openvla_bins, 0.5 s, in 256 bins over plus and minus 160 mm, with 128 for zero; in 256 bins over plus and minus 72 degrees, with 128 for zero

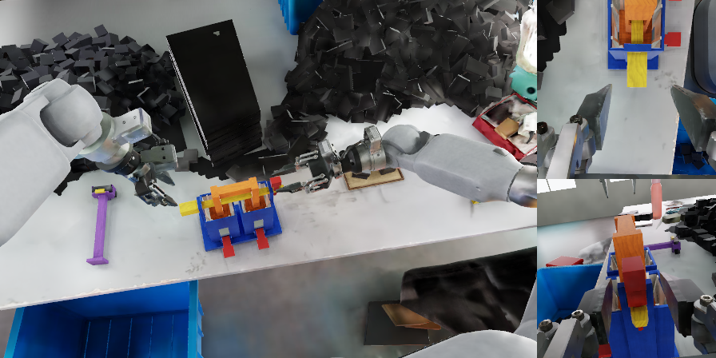R 23 7 858, -96 29 4, -23 -84 48, 42. L -205 31 779, 31 40 86, 24 84 -48, 50. Camera 941, 0 -49 -87

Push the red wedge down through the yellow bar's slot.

177 100 102 128 128 128 123 128 128 128 128 128 128 146
